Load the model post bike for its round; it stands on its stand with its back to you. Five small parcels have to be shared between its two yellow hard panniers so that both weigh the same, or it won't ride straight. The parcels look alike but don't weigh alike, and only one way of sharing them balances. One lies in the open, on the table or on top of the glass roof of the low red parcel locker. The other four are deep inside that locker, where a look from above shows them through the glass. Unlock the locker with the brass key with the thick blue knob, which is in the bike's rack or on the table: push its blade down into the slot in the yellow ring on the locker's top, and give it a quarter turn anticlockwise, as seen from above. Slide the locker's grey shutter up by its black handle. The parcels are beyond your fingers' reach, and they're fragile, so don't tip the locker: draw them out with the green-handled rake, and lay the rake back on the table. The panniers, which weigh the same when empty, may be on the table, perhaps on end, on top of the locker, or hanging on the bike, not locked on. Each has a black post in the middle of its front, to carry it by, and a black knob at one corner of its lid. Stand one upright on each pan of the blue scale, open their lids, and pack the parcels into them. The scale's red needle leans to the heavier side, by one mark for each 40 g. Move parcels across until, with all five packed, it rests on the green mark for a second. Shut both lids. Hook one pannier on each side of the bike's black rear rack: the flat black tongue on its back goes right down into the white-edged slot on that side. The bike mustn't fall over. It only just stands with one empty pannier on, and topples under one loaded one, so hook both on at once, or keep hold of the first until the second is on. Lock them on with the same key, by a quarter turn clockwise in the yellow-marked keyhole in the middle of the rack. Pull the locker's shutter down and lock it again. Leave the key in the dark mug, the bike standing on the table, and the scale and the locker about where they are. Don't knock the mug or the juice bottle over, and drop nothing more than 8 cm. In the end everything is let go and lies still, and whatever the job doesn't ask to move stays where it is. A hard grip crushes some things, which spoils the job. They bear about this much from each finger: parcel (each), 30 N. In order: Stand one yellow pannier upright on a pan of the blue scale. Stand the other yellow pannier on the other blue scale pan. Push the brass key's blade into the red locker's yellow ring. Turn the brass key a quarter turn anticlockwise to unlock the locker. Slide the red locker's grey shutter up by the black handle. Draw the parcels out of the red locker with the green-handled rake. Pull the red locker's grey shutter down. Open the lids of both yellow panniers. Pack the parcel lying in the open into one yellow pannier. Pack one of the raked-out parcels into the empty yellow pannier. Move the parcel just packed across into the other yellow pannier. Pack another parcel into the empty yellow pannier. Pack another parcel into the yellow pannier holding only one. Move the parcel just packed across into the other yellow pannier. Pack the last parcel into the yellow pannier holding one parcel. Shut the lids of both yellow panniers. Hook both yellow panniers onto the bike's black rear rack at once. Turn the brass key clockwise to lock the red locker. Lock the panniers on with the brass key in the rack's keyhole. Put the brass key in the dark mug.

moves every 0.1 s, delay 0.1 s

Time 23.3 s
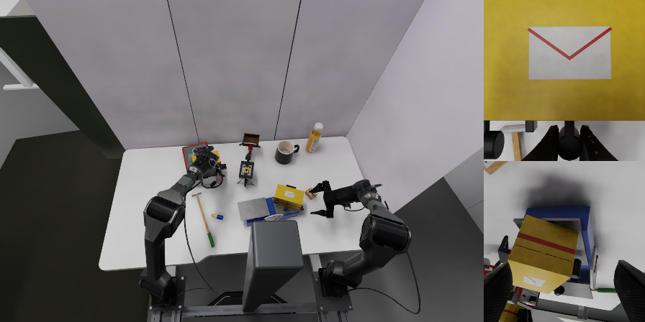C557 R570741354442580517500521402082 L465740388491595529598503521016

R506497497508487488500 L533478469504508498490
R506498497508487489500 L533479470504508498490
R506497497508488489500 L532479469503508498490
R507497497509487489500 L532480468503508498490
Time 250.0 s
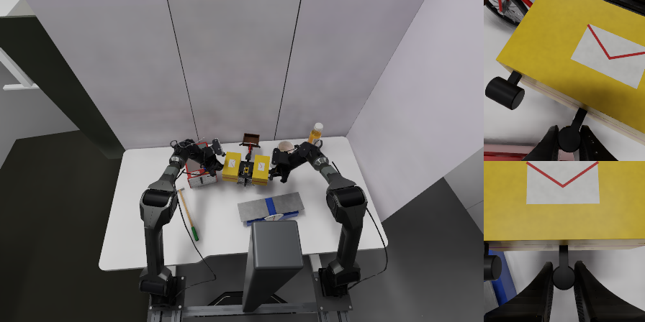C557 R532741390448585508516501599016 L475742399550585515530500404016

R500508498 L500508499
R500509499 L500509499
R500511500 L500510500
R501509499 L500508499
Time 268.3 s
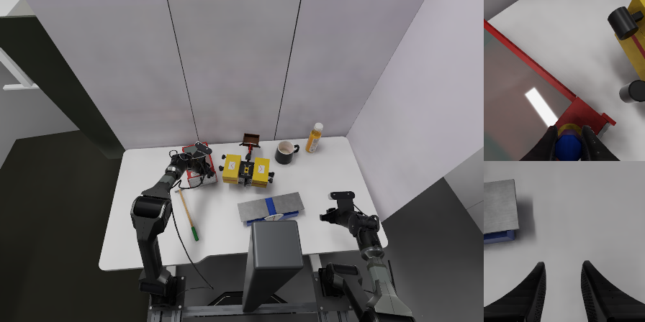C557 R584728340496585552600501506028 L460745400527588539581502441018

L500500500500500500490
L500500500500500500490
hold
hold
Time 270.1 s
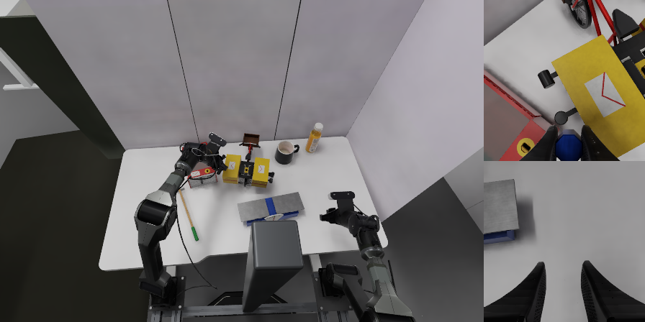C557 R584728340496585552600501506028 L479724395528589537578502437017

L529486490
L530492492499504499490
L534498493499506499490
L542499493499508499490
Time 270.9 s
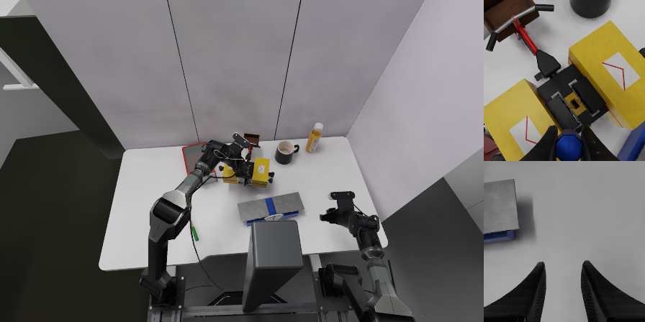C557 R584728340496585552600501506028 L499724392533589533569501428017

L520510501499508499490
L518506500500507499490
L513504501500506499490
L508503502500505499490
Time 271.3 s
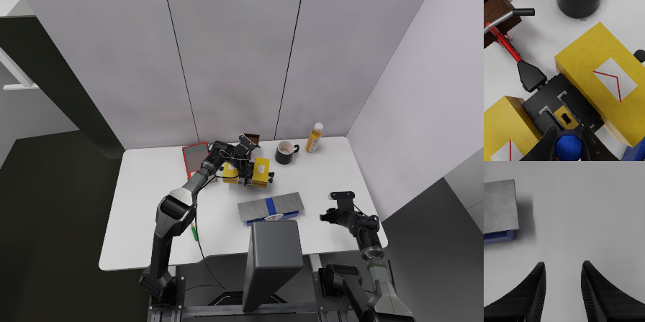C557 R584728340496585552600501506028 L504728393534589530564502423017

L505502504499504499490
L503502505499504498490
L501502506499503498490
L500503506499503499490
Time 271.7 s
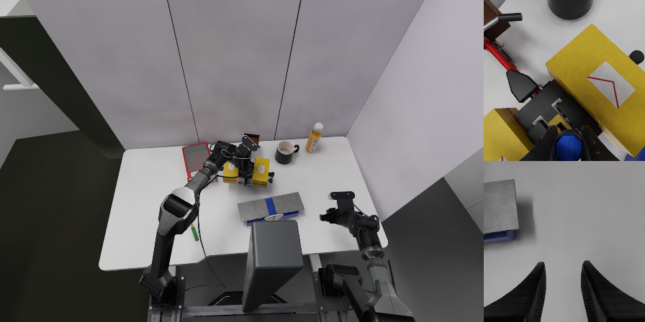C557 R584728340496585552600501506028 L505730394536589528560501420017

L499500505
L499498503
L500496501
L500496501
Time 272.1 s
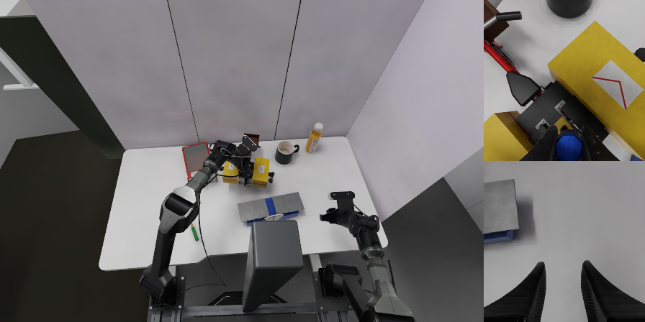C557 R584728340496585552600501506028 L505732395536589527558501419017

L500496501
L500497500
hold
hold
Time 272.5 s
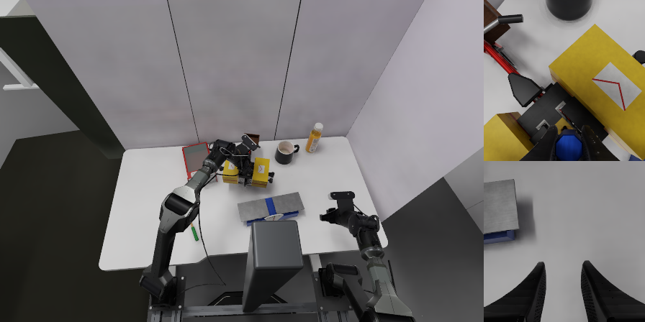C557 R584728340496585552600501506028 L505731395537589527559500419017

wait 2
L500502502
L501505503499499502490
L501505502
L500504501
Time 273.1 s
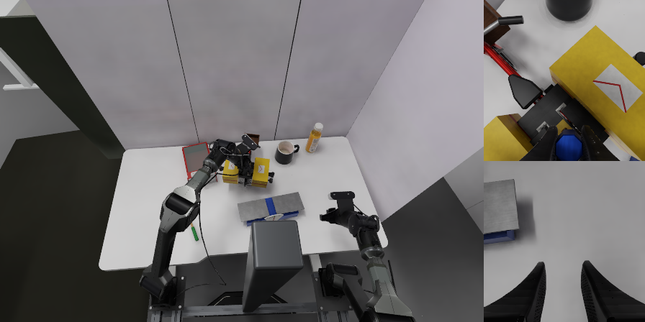C557 R584728340496585552600501506028 L505731396537589526558500419017

L498502500
hold
hold
hold
L499503500
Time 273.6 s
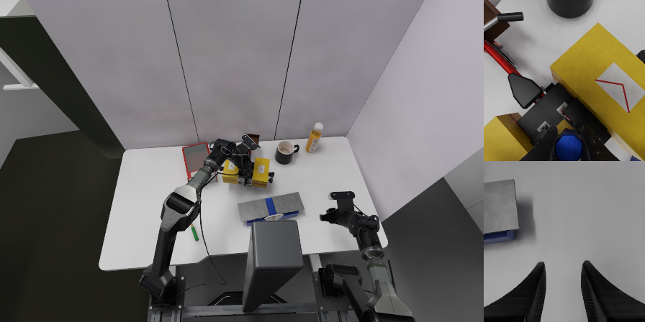C557 R584728340496585552600501506028 L505732396536590526559500419017

L500506500
L500508500
L501510500
L501511500
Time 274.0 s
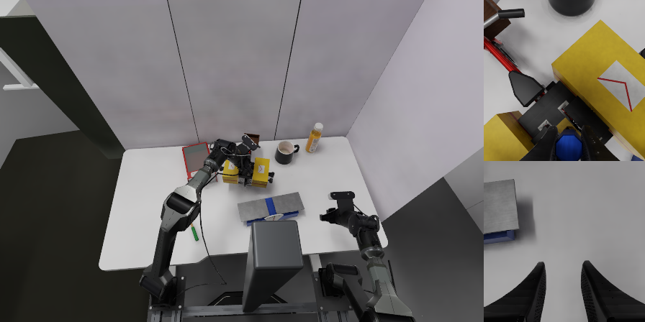C557 R584728340496585552600501506028 L505733396535590526559500419017

L501511501
L501512501
L501512501
L501512500
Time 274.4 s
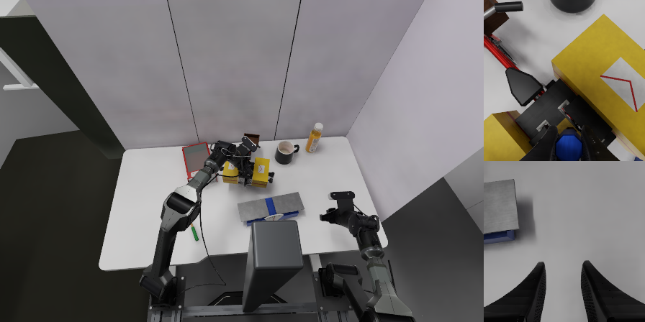C557 R584728340496585552600501506028 L505735396536590527560500420017

L501511500
L500508500
L500506500
L500505500
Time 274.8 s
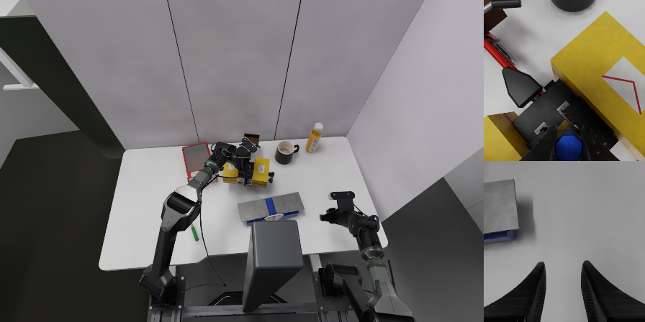C557 R584728340496585552600501506028 L505736396536590526560500420017

L500505500
L500504500
L500503500
L500502500
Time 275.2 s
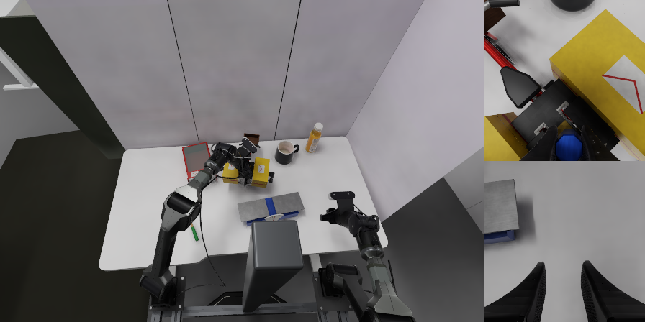C557 R584728340496585552600501506028 L505737396536590526559500420017

hold
hold
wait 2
L500500500500500500514
L500500500500500500513
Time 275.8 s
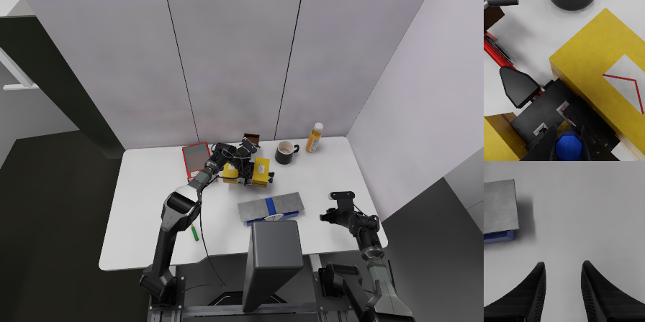C557 R584728340496585552600501506028 L505737396536590526559500420018

R489499508501495501500 L498488499500500500510
R479499516501490501500 L497475497
R470498524501485501500 L487472490500497499500
R466497529502483501500 L477470485501494499500
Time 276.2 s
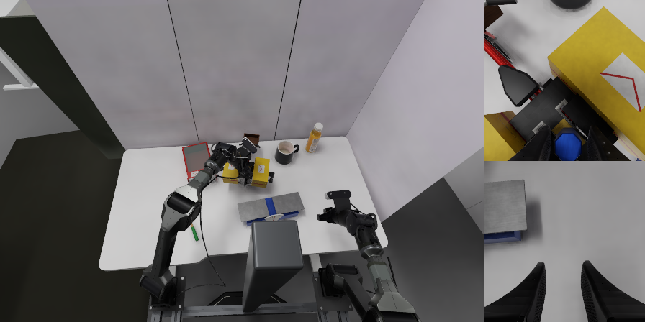C557 R579728342492586551599501515028 L504735395535590525559500419028

R469496527502485501500 L475473484502493499500
R470496525502486501500 L471481484502490499500
R471497525502486501500 L467488482503488498500
R470497526502485501500 L463492479503486498500
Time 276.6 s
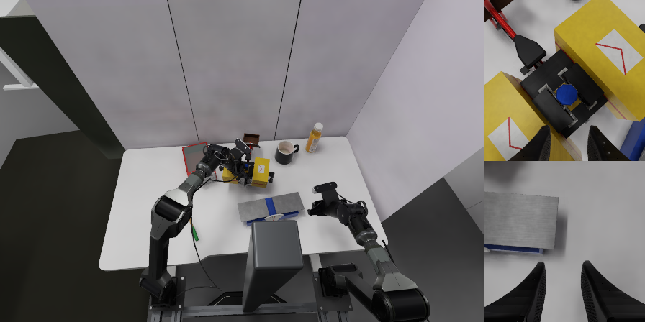C557 R569729350483586549595501532028 L495731388533590528566500425028

R478497519502489501500 L473491486503490498500
R477496519502489502500 L474491487503490498500
R475496521502488502500 L471491484503489498500
R470496525502485501500 L464492479503487498500
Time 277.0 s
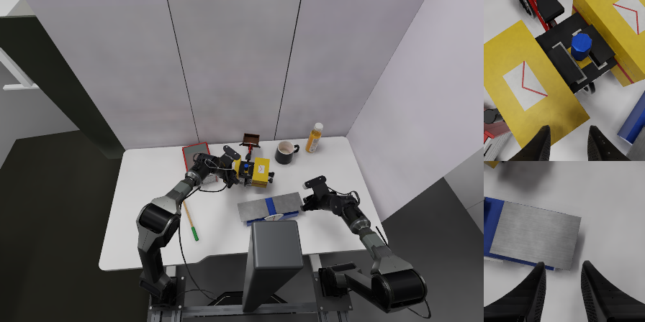C557 R562729355475585546590502544028 L486731381530590532574500432028

R477497519502489501500 L474491486503490499500
R477497518501489501500 L474491487503490499500
R475497520501488501500 L470492484503489499500
R470497524501486501500 L464493479503487498500
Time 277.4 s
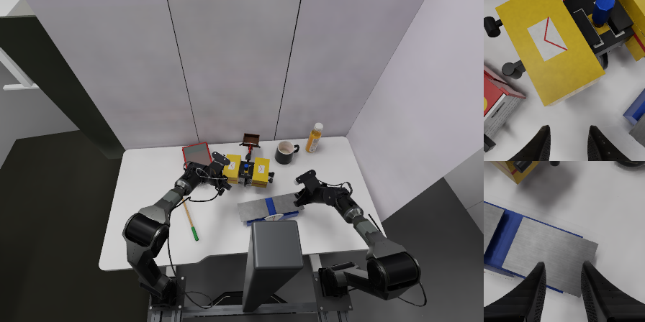C557 R554728361469584544583501556028 L476730375526589537581501441028

R477497517501489501500 L473493486503490498500
R477498516501489502500 L474493486503490498500
R475498517500487502500 L471493484503489498500
R470498520500485502500 L464494479503487499500
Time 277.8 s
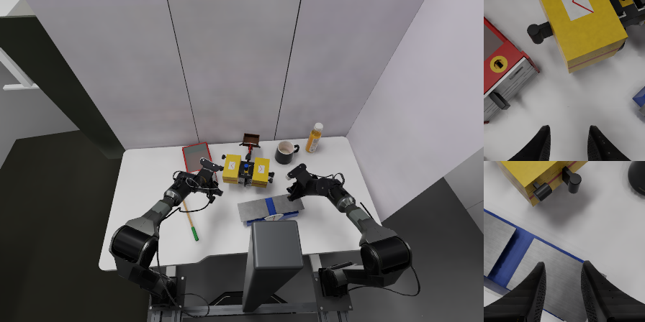C557 R546728368463583541575501566028 L467730368523589540587500451028

R476498514500488501500 L473494485503490499500
R476498514500488501500 L473494485503490499500
R474498516500487501500 L470494483503489499500
R469498519500485501500 L464494479503487498500
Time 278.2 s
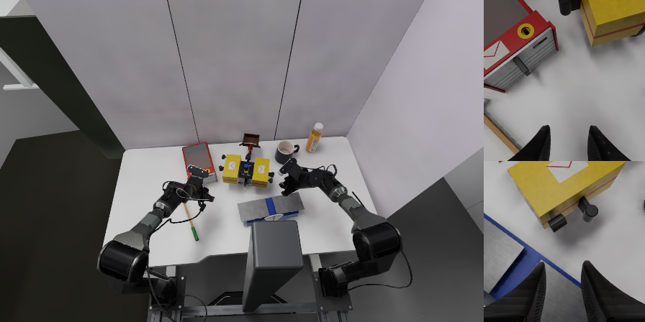C557 R539728373457583536565501576028 L457730361518588544592501461028

R476498513499489501500 L473494486502490499500
R476498513499488501500 L474495485503490499500
R474498515499487501500 L470495483503490499500
R470498519500485502500 L464496478503488499500
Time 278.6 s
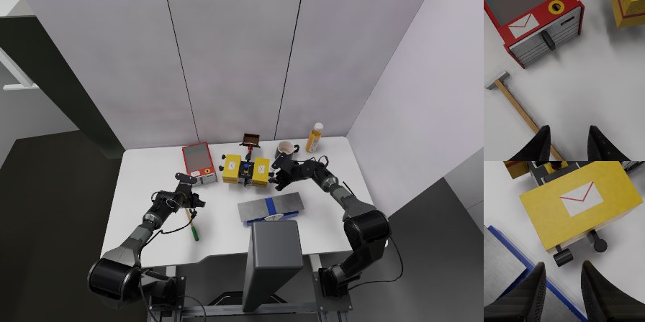C557 R531728379453583530555500584028 L448730355513588547596501471028

R477498513500488502500 L473495485502491499500
R476498512499488502500 L474495484502491499500
R474498514499487501500 L470496481502490499500
R469497518500484501500 L465498475501488499500
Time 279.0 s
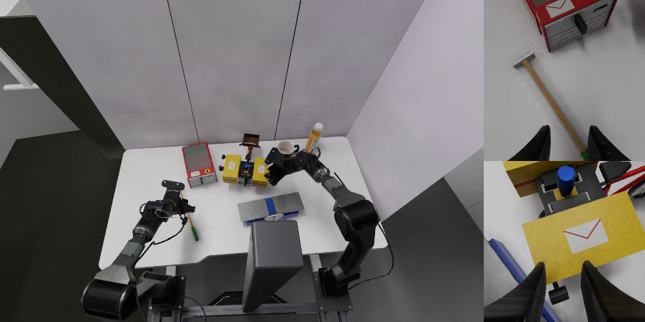C557 R523728385449582524543500590028 L438729349508586550599501483028

R477498511499488501500 L475499480500491499500
R478498510499488501500 L477498481500492499500
R479497510499489501500 L477498482500492499500
R478497511500489502500 L477498481501492499500
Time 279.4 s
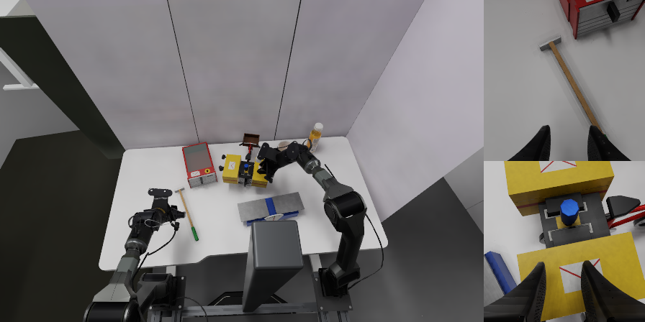C557 R516728390446582518531500595028 L429729343502586552600501494028

R481497508499490501500 L481499483500494499500
R484498506499491501500 L485498486500495500500
R489498502499494501500 L491498491
R491498501499495501500 L493498492500498499500
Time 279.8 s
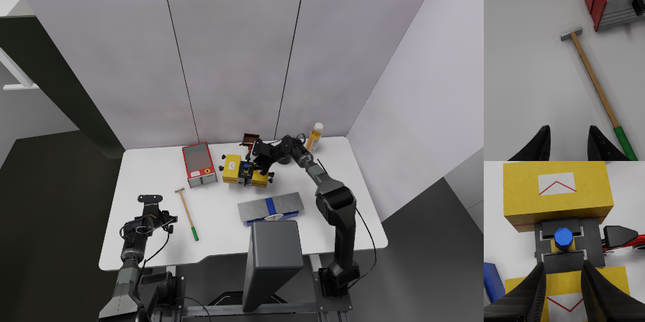C557 R511728393444582513523500597028 L423729339499585552600501500028

R491498501499495501500 L493499492500498499500
R491497502499495501500 L494499492500498499500
R491497501499495501500 L495499492500498499500
R492498501499495501500 L495498492500497499500
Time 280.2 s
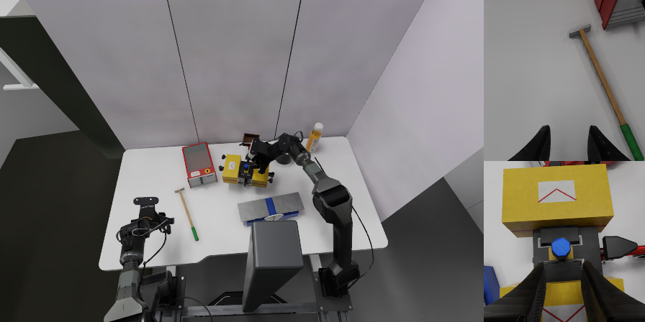C557 R509728395444582512520500598028 L420729337498585552600501503028

R492498501500495501500 L494498493
R493498500500496501500 L496498494
R494498498499497501500 L499499495
R496497498 L501499496
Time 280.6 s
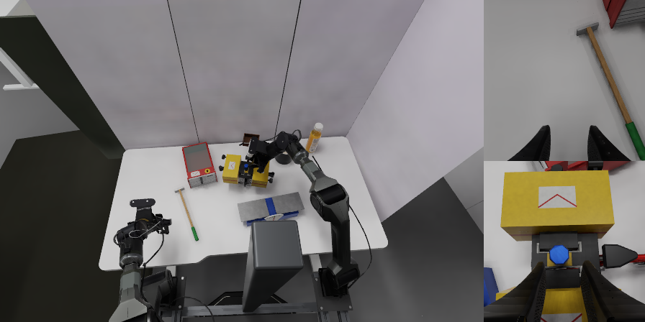C557 R508728396443582510517500598028 L418729335497585552600500505028

R497497497 L502498497
R497497497 L502498498
R497498497 L502498498
R498498498 L502498498
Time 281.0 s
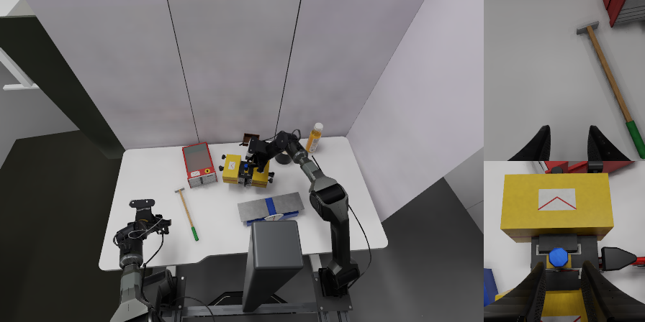C557 R507728396443582509517500599028 L418729335497585552600500505028

R498499498 L502498498
hold
hold
hold
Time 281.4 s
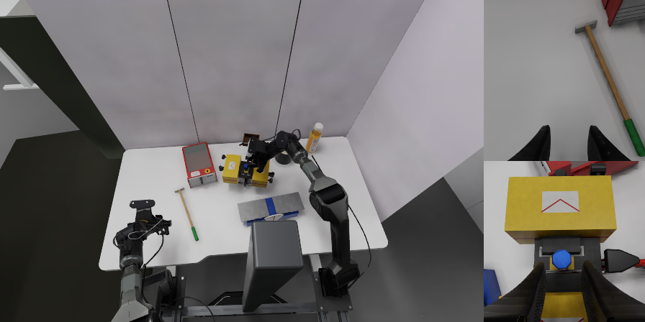C557 R507727395442581509516501599028 L419729334498586552600500505028

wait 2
R497507501
R495513501
R495512500
R495514501
R495513503
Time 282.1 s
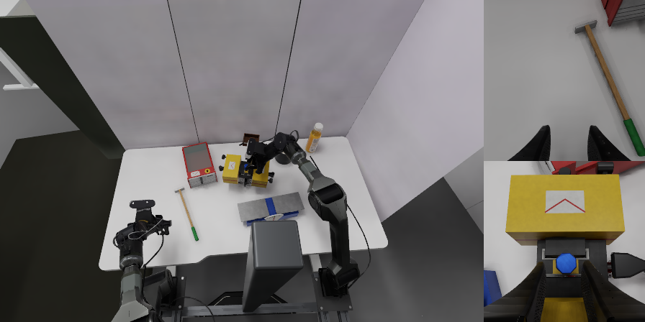C557 R505730394443582507515502599028 L419729334498585552600500505028

R495513503
R496513503
R497511503
R497510503
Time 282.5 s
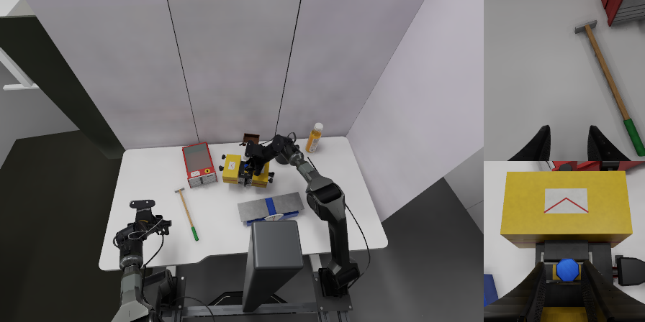C557 R504734395443582507515502599028 L419729334498585552600500505028

R497509503
R498507502
R499505502
R500503502
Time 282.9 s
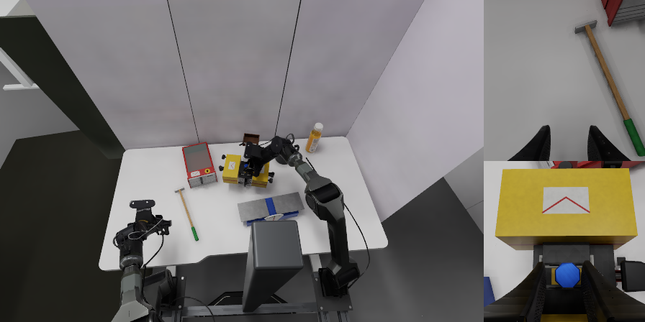C557 R503735395443582507515502599028 L419729334498585552600500505028

R500502502
R500502502
R500502502
R501502502501501500472
R501502501500500500472
R500501501500500500483
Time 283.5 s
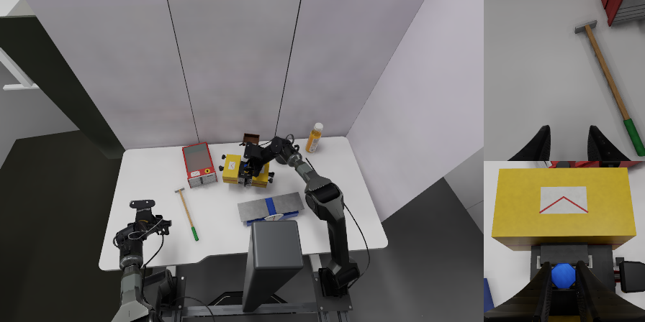C557 R503736395442581508515501599018 L419729334498585552600500505028

R501501500500500500483
R500501500500500500483
R500502500500504500490
R501502501500508500490
R501502501500513500490
R500502501500517500490
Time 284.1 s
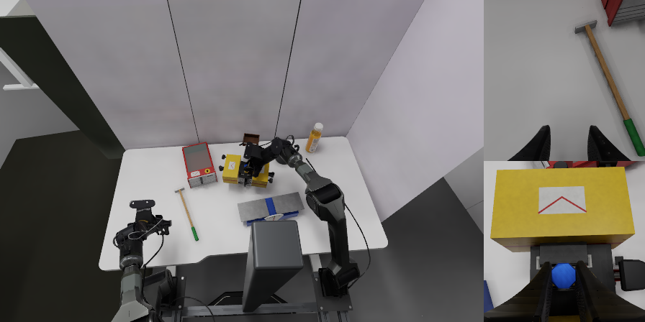C557 R503736395442581512521501598018 L419729334498585552600500505028

R500502502500519499490
R500502502500520499490
R500502502500521499490
R500502502500521500490
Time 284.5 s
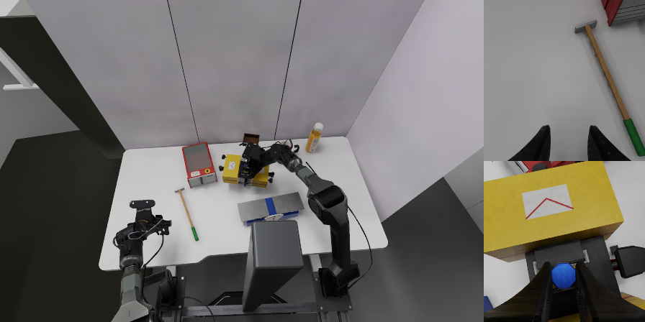C557 R503736395446581523542501591018 L419729334498585552600500505028

R500502501500520500490
R501502501500520500490
R501502501500520500490
R501502501500521499490
